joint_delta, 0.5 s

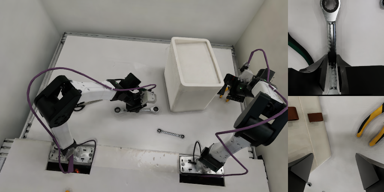R joints -34 100 65 -34 -35 -15, 348 -412 99, 55 33 -77, -4 -91 -42, 90. L joints -42 104 58 -19 22 34, 246 17 41, 4 -56 -83, -99 -15 5, 17. Camera -123 -25 896, 46 2 -89, 8 -100 2

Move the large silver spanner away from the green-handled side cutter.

L429486490540544549483
